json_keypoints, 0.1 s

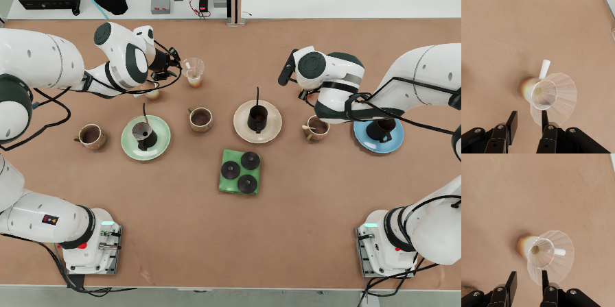R 519 -274 151, 44 -24 -87, 75 -43 50, 34. L 583 239 149, 32 -38 -87, 57 -66 50, 34. Camera -92 12 1041, 35 1 -94, 1 -100 -1
{"right": {"points": [466.1, -245.0, 255.2, 498.2, -262.5, 137.8, 539.1, -285.6, 164.9]}, "left": {"points": [544.5, 285.2, 253.5, 597.9, 221.6, 162.8, 567.4, 256.8, 136.1]}}

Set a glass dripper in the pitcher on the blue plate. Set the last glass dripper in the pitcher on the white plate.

{"right": {"points": [480.9, -251.9, 222.2, 513.3, -269.5, 104.9, 553.9, -292.4, 131.9]}, "left": {"points": [557.4, 270.3, 219.6, 611.3, 206.8, 129.2, 580.9, 241.9, 102.3]}}
